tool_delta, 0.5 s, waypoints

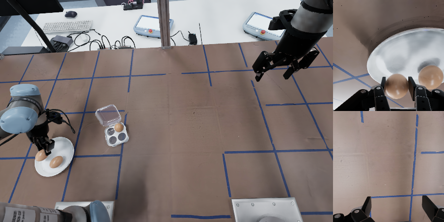R 333 404 296, 6 99 -14, 100 -6 1, 87. L -606 643 102, -24 79 -56, 92 0 -39, 41. Camera 694, -5 91 42, 100 5 0

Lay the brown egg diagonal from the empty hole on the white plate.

R500500500500500500501 L511500514500500500490
